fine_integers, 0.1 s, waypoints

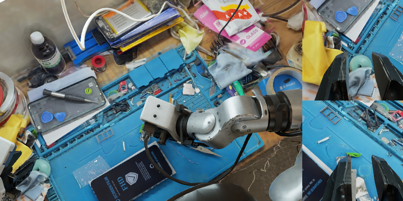R 248 -60 38, 53 43 -73, 65 -76 3, 24. L 300 188 88, 36 -53 -77, -82 -58 2, 29. Camera 104 23 697, 27 -16 -95, -51 -86 0
24840,-6037,3784,-25454,-9599,-10279,2435,30026,18772,8838,23863,-12260,8521,2857

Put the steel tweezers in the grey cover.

18490,-10337,3690,-25812,-8608,-10447,2475,29944,18725,8885,23912,-12368,8342,2870
